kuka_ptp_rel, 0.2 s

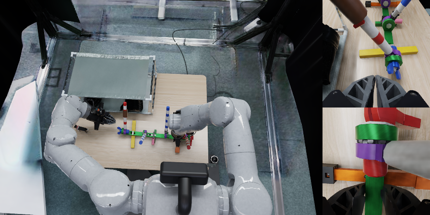R joints 6 -95 -61 -87 -85 -29 -8, 335 -9 28, -1 0 -100, -100 2 1, 22. L joints 19 -36 29 -45 -57 -39 -69, 386 334 89, -4 -70 -71, -100 5 1, 0. Camera -23 53 1304, 38 2 -92, 5 -100 0

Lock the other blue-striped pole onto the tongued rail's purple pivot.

R: GRIP(9.1)
L: PTP_REL {A1 0.84, A2 -1.05, A3 -0.19, A4 1.74, A5 -0.65, A6 -0.53, A7 -0.41}
